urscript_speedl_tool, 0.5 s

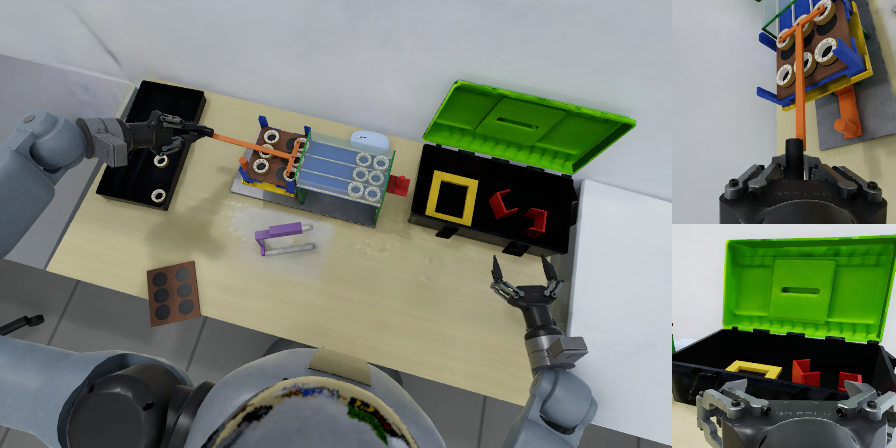R 403 831 198, -2 26 97, 100 0 2, 103. L -309 775 477, 62 63 46, -22 71 -67, 20. Camera 948, 0 95 31, 100 0 0

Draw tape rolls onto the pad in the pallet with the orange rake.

speedl(in_tool([0.000, 0.000, 0.000, 0.00, 0.00, 0.00]), a=5) # right
rq_move(0) # right
speedl(in_tool([-0.006, -0.033, -0.050, 0.00, 0.03, -0.06]), a=5) # left
rq_move(255) # left
